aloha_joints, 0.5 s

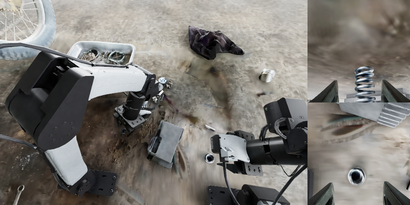R joints -2 56 39 -74 -30 -94, 123 -172 110, 0 50 -87, 100 3 2, 53. L joints -31 115 68 -77 -5 7, 190 160 27, -42 35 -83, -63 -78 -1, 49. Camera 52 -2 562, 44 10 -89, 11 -99 -5
[-0.533, 2.003, 1.193, -1.338, -0.091, 0.119, 0.50, -0.028, 0.984, 0.676, -1.284, -0.525, -1.638, 0.54]

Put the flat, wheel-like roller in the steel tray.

[-0.533, 1.923, 1.277, -1.450, -0.082, 0.110, 0.51, -0.028, 0.984, 0.676, -1.284, -0.525, -1.638, 0.55]
